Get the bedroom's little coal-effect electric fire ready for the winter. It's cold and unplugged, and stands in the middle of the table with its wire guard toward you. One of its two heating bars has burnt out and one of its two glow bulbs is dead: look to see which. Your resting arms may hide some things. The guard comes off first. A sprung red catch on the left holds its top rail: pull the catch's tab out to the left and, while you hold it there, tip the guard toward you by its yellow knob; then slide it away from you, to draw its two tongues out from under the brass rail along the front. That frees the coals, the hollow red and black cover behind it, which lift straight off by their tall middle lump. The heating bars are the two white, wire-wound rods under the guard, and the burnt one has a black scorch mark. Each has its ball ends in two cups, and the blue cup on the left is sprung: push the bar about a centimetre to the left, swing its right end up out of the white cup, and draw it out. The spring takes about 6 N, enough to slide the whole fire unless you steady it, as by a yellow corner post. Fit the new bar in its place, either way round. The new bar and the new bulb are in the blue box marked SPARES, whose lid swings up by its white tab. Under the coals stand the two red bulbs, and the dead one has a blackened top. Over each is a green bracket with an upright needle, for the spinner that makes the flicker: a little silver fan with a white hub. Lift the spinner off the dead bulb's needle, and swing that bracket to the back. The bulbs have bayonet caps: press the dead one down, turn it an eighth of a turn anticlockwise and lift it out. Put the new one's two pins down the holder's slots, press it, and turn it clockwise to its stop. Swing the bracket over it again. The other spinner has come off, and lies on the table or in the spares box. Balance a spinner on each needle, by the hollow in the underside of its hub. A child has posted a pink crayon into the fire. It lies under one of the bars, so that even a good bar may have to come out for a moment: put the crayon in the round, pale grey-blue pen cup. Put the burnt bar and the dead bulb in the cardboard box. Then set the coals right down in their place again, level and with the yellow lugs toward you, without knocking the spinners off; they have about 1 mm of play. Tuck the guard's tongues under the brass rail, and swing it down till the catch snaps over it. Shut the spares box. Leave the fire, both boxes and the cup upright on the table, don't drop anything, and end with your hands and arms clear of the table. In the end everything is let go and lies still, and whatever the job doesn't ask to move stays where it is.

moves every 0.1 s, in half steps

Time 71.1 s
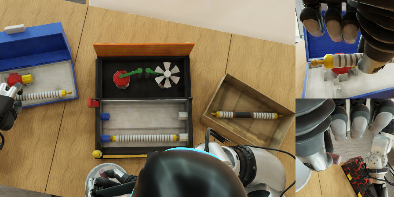C581 R489670243459573555575492566009e559658245 L440698284522594526505472596013e428640216

R496530489504488487495
R498516499503496493495
R500508500
R497504501
R497504501
R497504501
R497502501
R497502501
R497502501
R497502501
R497502501
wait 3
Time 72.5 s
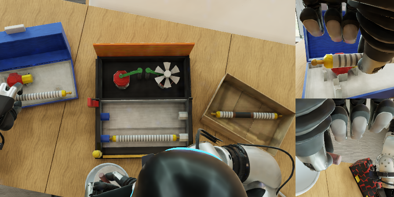C581 R489673242460573555572488569009e557659245 L440698284522594526505472596013e428640216

hold
hold
R499516497498500499495
R501532494496500498495
R501548494
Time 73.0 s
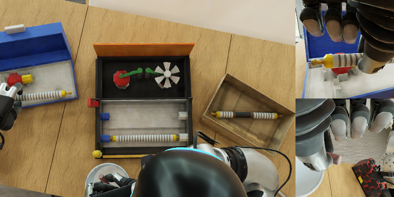C581 R488676241460575553571489569009e557662243 L440698284522594526505472596013e428640216

R503552499
R502550505
R504546506
R502536505
R503528504
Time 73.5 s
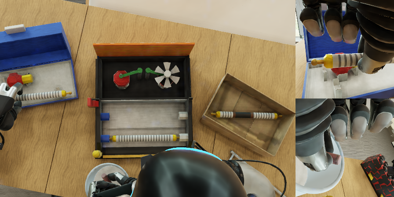C581 R489686241461575553572489569009e558668237 L440698284522594526505472596013e428640216

R500514500
R501506498e509494500
R500502496500498500514e505494503
R499500493500498500512
R499500493499498502507
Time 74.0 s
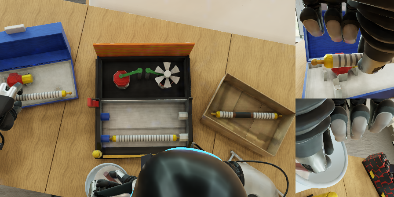C581 R489687242462575554572487568013e559667236 L440698284522594526505472596013e428640216

R499500493
R498500495
R498500495
R501500494
R500500496
R500500496
R500500496
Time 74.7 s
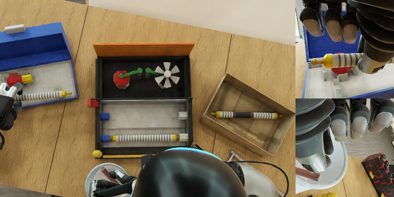C581 R489687242461575554572488568013e559668236 L440698284522594526505472596013e428640216

R500500496
R500500496
R500500496
R500500496
R500500496
R500500496
R500500496
R500500496
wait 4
R500468500 L526480515498502495491
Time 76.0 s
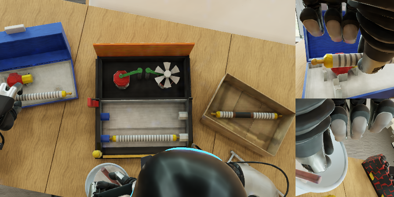C581 R489687241461574554572488568013e559667236 L440697285522594526505473596013e428641216

R502436501497502501500 L552460530498502490491
R513434504483512507500 L584436547499504484491
R526454510470526512500 L598422559498504481491
R533472523463538517505 L605416562496504480491
R533472529463542522505 L606416560496504480491
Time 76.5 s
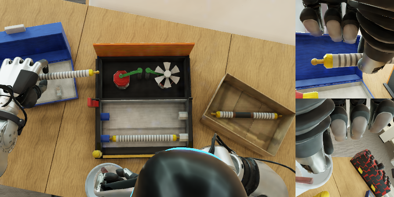C581 R493678244465580549582502557015e563664236 L459684295534591522505474597013e429642222

R533474534463544522505 L611424551498504486491
R533472534464544523500 L611432545499506488491
R533470534464544525500 L621452530505510498491
R534470534464544525500 L624464520512512508491
R534470536464546525505 L632480506518516518491
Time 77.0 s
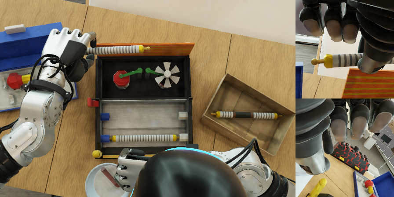C581 R501674250467587536594526523018e572662225 L485672304541589522510471595012e437647238

R534470536462546524505 L638486500524518525491
R535472537464546525500 L611496496523514522491
R536472540464546523500 L580500496520510519491
R535472543467546522500 L537500498512504512491
R534470545469546523500 L520494501508504506491
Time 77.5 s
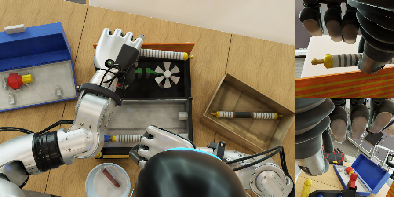C581 R509670258464590523590540482021e577658218 L504672303532590528522464591012e449650248

R534474550471550524505 L508490502505502503491
R535476552473550523505 L509486504506502501491
R532474558478552523500 L509486504506502501491
R528474560481552520500 L509486504507502499491
R528476567484554519500e485528499 L510486503507504499491
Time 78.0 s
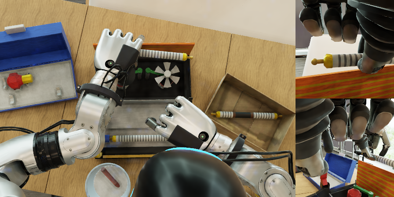C581 R515667269458589520569545443024e578657214 L504672303531591528522464591012e449650248

R524478569486556520500 L510486503507504499491
R524482574490558520500 L509486504507502499491
R524484578495560515500 L509486504507502499491
R522486584497560512500 L507486503506502501491
R521488586497560512500 L510486503506502501491
